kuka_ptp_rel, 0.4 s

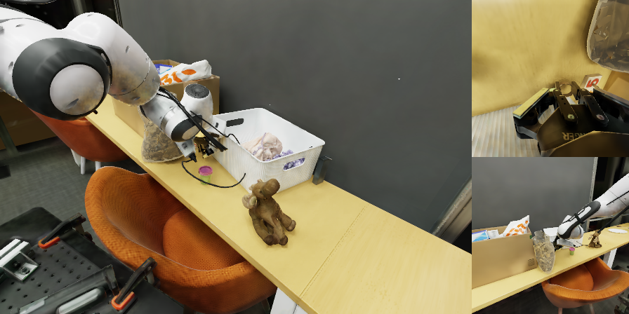R joints -4 65 13 -72 10 160 13, 827 100 24, 39 26 -89, 30 87 39, 30. Camera 169 -428 537, 74 42 -53, 53 -85 7

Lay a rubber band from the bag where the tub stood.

PTP_REL {A1 0.00, A2 0.19, A3 0.06, A4 0.35, A5 0.08, A6 -0.34, A7 0.01}
GRIP(47.0)
